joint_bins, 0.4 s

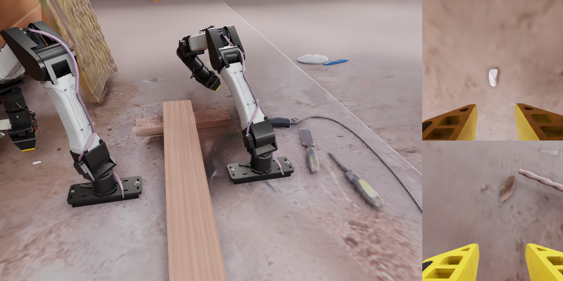R joints 16 138 118 -62 38 79, 505 -187 73, 28 -56 -78, -91 -42 -2, 39. L joints 49 100 67 -56 -2 -53, 198 466 68, -1 4 -100, 98 20 -1, 32. Camera -666 57 632, 80 -16 -58, -20 -98 0

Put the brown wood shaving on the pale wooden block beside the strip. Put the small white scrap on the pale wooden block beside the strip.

126 155 168 106 129 146 103 128 128 128 128 128 128 87
